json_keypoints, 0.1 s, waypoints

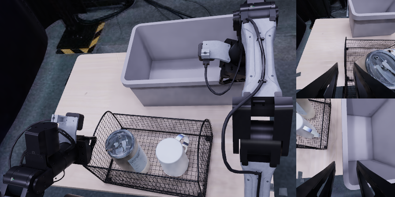R 407 -149 208, 12 47 -87, 99 3 15, 51. L 192 219 190, 74 -4 -67, -5 -100 1, 37. Camera -123 -201 868, 53 31 -79, 17 -95 -25
{"right": {"points": [393.3, -205.8, 313.0, 372.6, -150.0, 203.0, 442.4, -148.1, 213.5]}, "left": {"points": [103.5, 223.1, 270.7, 191.1, 190.4, 190.3, 193.7, 246.8, 190.0]}}

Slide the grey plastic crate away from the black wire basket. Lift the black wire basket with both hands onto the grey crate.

{"right": {"points": [395.5, -207.4, 299.9, 375.4, -152.2, 189.6, 444.4, -151.1, 199.6]}, "left": {"points": [104.8, 222.1, 260.3, 191.9, 189.8, 179.3, 194.4, 245.7, 179.2]}}
